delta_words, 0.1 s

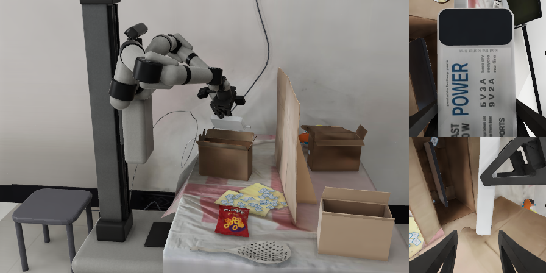R 95 527 1755, 20 83 52, 31 -55 77, 43. L 82 603 1837, 12 49 -86, -34 -80 -50, 69. Camera 826, 0 34 94, 100 0 0

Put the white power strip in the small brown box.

R right 0 open 1 L left 2 up 8 near 9 tipnear 1 ccw 1 tipleft 1 close 41
